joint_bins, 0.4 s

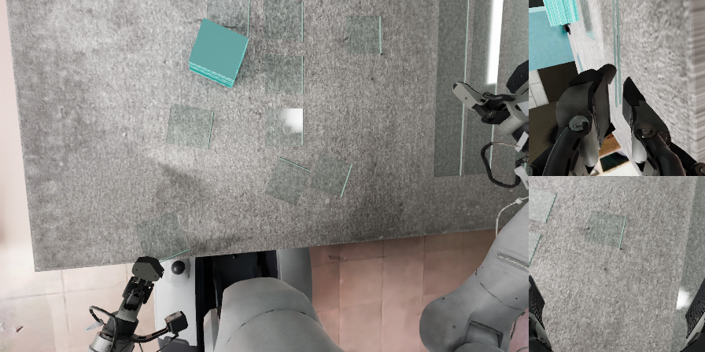R joints -86 -73 114 -118 -58 -26 65, 460 -352 279, 80 20 -57, 26 -96 3, 121. L joints 89 -33 8 -87 171 52 -61, 90 247 54, 82 -42 -39, -35 16 -92, 5. Camera 347 132 711, -11 -21 -97, -1 -98 21

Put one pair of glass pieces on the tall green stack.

128 128 128 128 128 128 128 255 99 141 129 113 105 124 168 0
